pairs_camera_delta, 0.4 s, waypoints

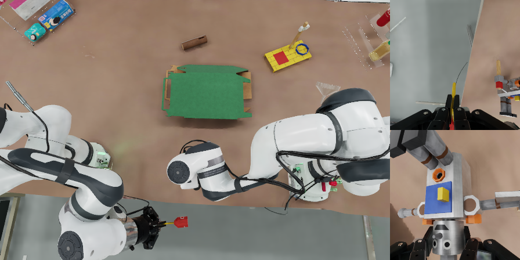R -12 123 1016, 10 0 100, -58 81 5, 47. L -117 328 797, 43 21 88, -7 -96 27, 6. Camera 1114, 1 -26 -96

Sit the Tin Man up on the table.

R: position x=+32 y=+18 z=-65 rotation rx=+6.3 ry=-21.3 rz=-1.1 grip=-40 | L: position x=+0 y=+0 z=+0 rotation rx=+0.0 ry=-0.1 rz=+0.0 grip=-5
